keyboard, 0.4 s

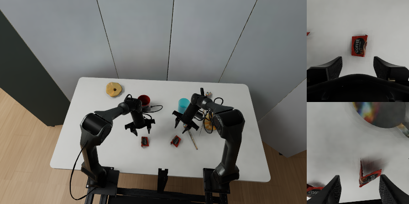R 144 990 414, -34 88 -34, 80 8 -59, 46. L -73 977 388, 15 95 -28, -98 10 -17, 63. Camera 1054, -1 86 52, 100 1 0

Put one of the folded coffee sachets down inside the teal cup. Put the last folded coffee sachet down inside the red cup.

R> x14 L> x1
